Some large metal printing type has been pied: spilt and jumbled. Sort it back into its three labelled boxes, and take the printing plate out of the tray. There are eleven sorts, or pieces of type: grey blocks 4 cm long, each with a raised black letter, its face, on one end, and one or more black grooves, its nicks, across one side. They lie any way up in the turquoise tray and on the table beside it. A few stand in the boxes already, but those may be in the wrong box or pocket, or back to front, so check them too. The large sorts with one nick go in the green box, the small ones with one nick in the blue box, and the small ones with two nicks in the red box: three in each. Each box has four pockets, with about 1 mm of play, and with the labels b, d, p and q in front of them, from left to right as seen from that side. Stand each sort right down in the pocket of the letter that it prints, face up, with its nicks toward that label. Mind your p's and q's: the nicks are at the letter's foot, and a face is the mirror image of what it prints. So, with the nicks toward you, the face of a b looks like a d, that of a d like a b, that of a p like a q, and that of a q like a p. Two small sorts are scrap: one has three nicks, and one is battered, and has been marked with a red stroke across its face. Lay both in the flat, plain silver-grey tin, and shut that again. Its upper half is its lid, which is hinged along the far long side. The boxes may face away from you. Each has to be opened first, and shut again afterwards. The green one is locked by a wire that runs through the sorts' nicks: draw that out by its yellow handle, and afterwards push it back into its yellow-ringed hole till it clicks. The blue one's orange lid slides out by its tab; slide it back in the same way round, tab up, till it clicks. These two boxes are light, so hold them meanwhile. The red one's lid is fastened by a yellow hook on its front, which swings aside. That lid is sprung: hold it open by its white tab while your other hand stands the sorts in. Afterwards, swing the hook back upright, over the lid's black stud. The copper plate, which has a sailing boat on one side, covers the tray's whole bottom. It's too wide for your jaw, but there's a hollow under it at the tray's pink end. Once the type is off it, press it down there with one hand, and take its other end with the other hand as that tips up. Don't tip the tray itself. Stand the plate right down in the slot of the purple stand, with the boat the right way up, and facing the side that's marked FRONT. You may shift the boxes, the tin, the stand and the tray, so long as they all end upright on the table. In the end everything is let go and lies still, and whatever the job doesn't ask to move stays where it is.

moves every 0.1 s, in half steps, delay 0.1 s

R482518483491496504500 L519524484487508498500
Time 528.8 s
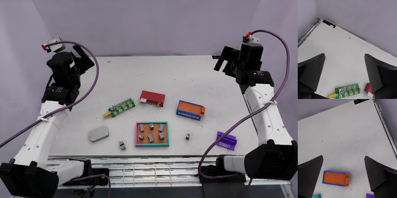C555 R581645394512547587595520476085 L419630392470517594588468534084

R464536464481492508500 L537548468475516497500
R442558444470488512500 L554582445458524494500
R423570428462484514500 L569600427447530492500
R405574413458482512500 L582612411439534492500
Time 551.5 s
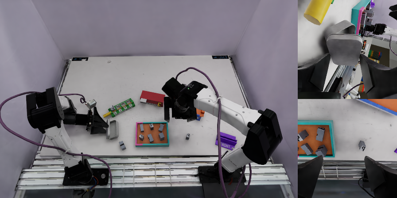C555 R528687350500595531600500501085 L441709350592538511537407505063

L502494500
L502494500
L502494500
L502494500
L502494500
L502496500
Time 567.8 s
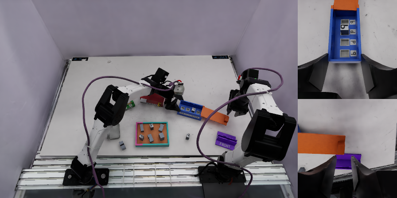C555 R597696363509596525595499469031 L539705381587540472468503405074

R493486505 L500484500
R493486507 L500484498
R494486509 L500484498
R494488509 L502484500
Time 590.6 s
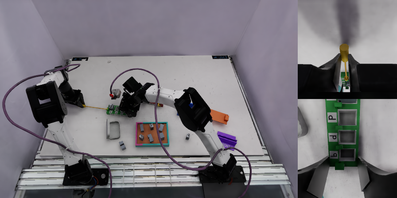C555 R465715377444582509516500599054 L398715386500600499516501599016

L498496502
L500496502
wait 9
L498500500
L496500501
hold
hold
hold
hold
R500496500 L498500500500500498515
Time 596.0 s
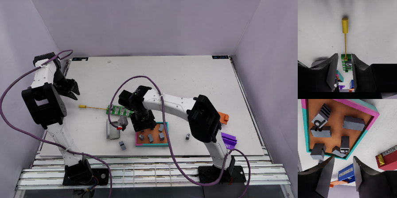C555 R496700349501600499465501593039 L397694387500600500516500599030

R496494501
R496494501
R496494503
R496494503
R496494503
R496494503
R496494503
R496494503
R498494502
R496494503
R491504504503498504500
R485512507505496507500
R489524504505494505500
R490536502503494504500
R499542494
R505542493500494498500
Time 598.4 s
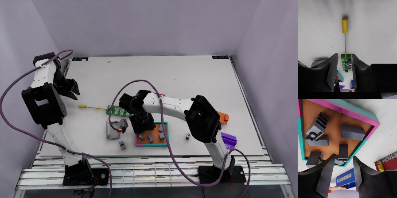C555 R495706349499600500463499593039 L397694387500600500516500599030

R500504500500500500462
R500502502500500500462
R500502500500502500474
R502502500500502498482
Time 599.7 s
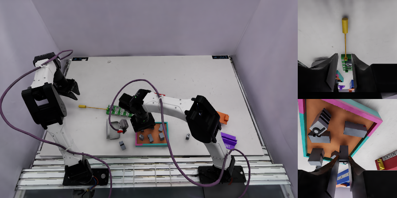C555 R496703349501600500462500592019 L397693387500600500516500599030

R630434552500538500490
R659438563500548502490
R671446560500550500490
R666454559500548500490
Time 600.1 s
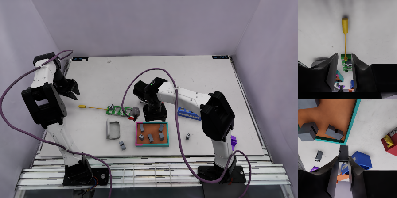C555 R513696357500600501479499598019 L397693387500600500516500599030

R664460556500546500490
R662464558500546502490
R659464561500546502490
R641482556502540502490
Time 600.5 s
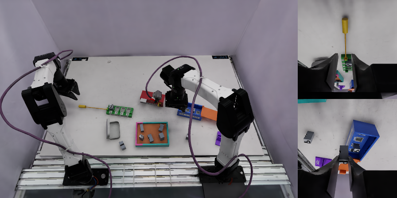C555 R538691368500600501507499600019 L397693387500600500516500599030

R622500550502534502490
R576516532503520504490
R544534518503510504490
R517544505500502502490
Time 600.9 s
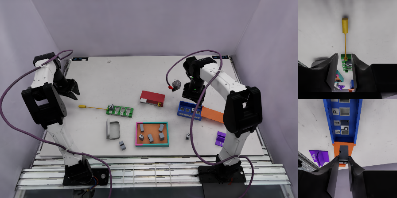C555 R557692375500600501527499596019 L397693387500600500516500599030

R506544499
R501526506
R502512508
R500500512
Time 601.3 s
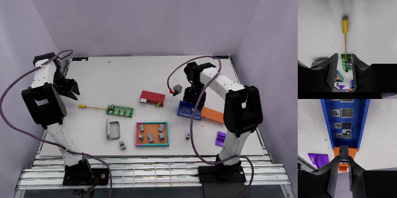C555 R558698374501600500527500596019 L397693387500600500516500599030

R502498510
R501498506
R503498504
hold
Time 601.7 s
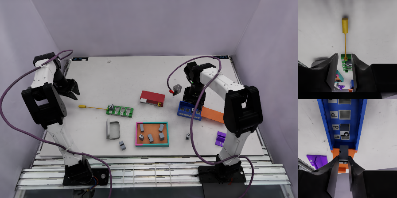C555 R558698374500600501526499596019 L397693387500600500516500599030

hold
hold
hold
hold
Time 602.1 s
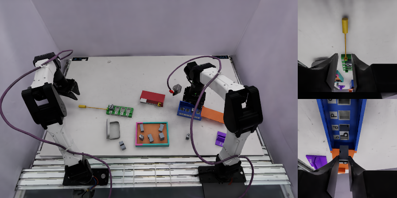C555 R558698375500600501526499597019 L397693387500600500516500599030

hold
hold
hold
hold
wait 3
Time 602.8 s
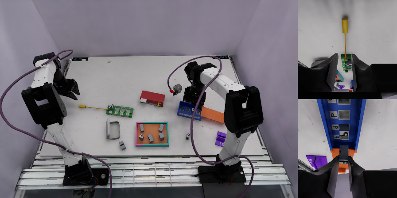C555 R558698375499600501526499596019 L397693387500600500516500599030

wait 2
R500506502
R499510504
R499518506
R499524506
R499532504
R501534504498500498490
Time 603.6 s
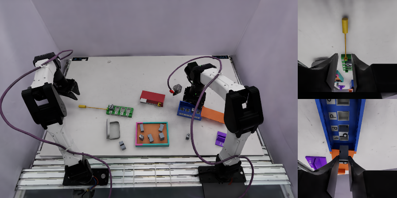C555 R558699375499600502526498596019 L397693387500600500516500599030

R501534504
R501532504
R501534504495500497490
R501532504495500497490
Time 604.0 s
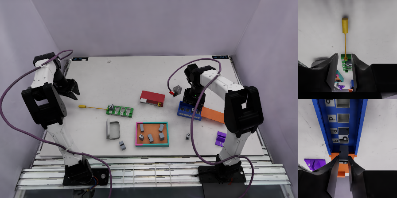C555 R558702375499600503526498596019 L397693387500600500516500599030

R500532502493500497490
R502538500493500495490
R504536497491500496490
R504532497491500496490
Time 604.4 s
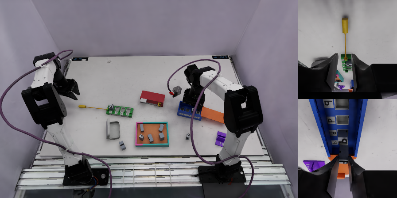C555 R558703375499600503526497596019 L397693387500600500516500599030

R502526500493500495490
R502522500495500497490
R502522500495500497490
R502522500493500497490
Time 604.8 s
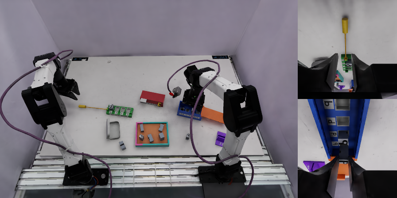C555 R558704375499600502526498596019 L397693387500600500516500599030

R502520498493500497490
R502514500
hold
R500496502
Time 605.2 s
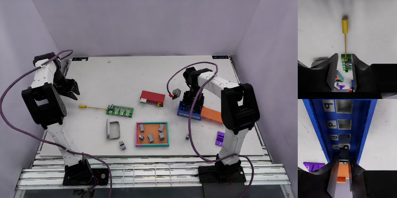C555 R558707374500600499526501596019 L397693387500600500516500599030

R501494504
R501494504
R500494502
R500494502
R500494502
R500494502
R500496502
R498494502
R498496502
R498496502
R498496502
R500496502
R500496502
R498496502
R500496502
R500498502
R502502502502502500490
R500504500
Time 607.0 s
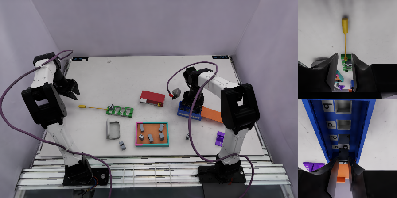C555 R558707375500600499526501596019 L397693387500600500516500599030

R500508498
R497512496
R497514496
R497518494
R498522490
R498526488
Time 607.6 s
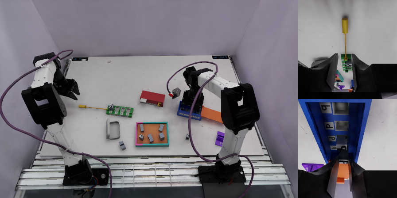C555 R558707376500600501526499596019 L397693387500600500516500599030

R502528487
R504530489
R506532491
R504532491
R504532491
R504532491
R504532491
R504532491
R504532491
R504532491
R505532493
R505532493
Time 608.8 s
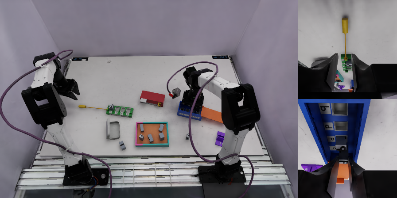C555 R558707376499600502526498596018 L397693387500600500516500599030

R504530491
R504522491
R504512491
R504506491
R504500491
R502488491
R502476491
R504468491
R503460495
R503468495
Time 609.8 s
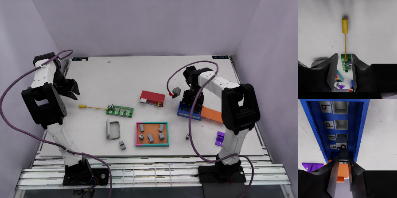C555 R558706376500600501526499596018 L397693387500600500516500599030

R505474493
R503482493
R503484493
R501484496
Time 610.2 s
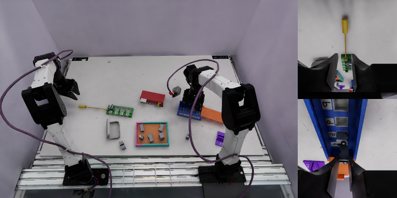C555 R558704376500600500527500596018 L397693387500600500516500599030

R501484496
R502484498
R500486500
R500490500
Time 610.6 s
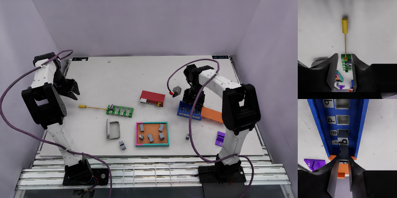C555 R558703375500600500527500596019 L397693387500600500516500599030

hold
hold
hold
hold
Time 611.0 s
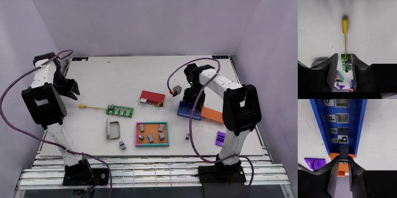C555 R558702375500600501527500596019 L397693387500600500516500599030

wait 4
R500510500
R500516498
R501522496498500498490
R501524494
R501526496
R499528496500500498490
R498532492
R500536488495500497490
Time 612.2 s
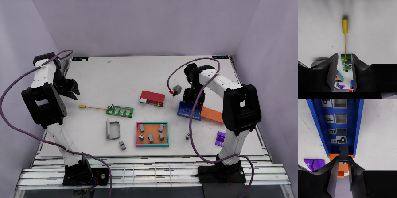C555 R558702376500600502527498596019 L397693387500600500516500599030

R500532488
R500526492
R500526492
R500526490
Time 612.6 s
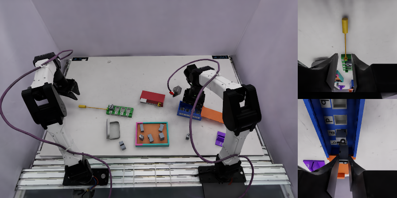C555 R558703376501600502528498596019 L397693387500600500516500599030

R500524490
R500524490494498499490
R500522490
R499518494
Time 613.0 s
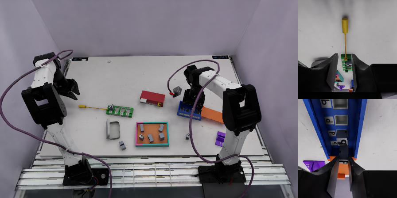C555 R559704375501600501528498596019 L397693387500600500516500599030

R497514496
R498508498
hold
hold
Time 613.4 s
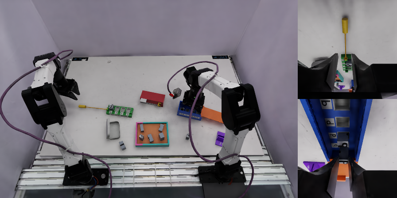C555 R559706375501600500528500596019 L397693387500600500516500599030

hold
R498504498
R496508499500496502490
R495510497
R495512497
R494510499
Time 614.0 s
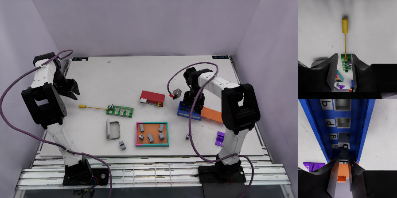C555 R559707374501600500528500596019 L397693387500600500516500599030

R491512498
R491516498
R491520498
R491524498
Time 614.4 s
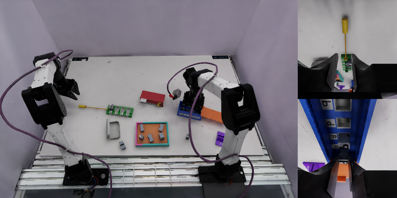C555 R559707374502600500527499596019 L397693387500600500516500599030

R492526500
R494530501
R497530505
R497530505
R497530505
R495530505
R495530505
R495530505
R495530505
R495530505
R495530505
R495530505
R495530505
R496522503498500502490
R498512500
R499506496
R501500494496500501490
R499488494
R498476492
R498468500498500502490
R496458509
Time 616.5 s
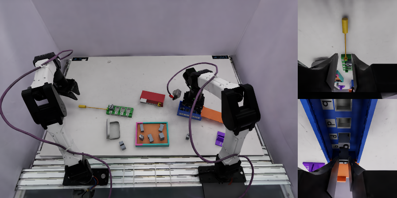C555 R559707374502600500527499596018 L397693387500600500516500599030

R496460511
R496468509
R498480502
R498484500
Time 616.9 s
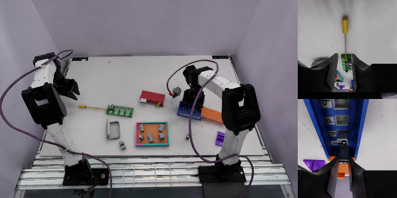C555 R559704375502600500527499596018 L397693387500600500516500599030

R498484502
R499484504
R497486505
R496490503
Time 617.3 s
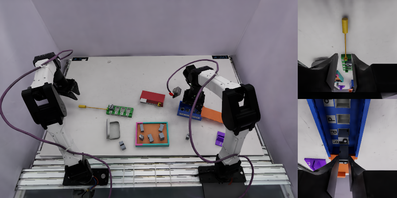C555 R558703375502600500527500596019 L397693387500600500516500599030

R496494501
hold
hold
R500498502
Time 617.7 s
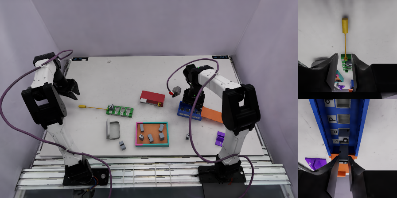C555 R558703375502600499527500596019 L397693387500600500516500599030

R500498502
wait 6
R500506500
R500512500
R502512498
R502518500502500500490
R502524500
R503528495
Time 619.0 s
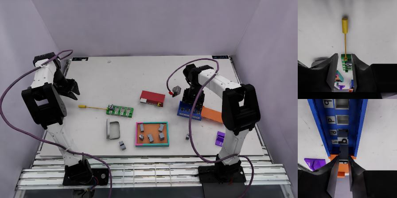C555 R558703375501600500527499596019 L397693387500600500516500599030

R504530491
R504526491
R504520491
R503516495
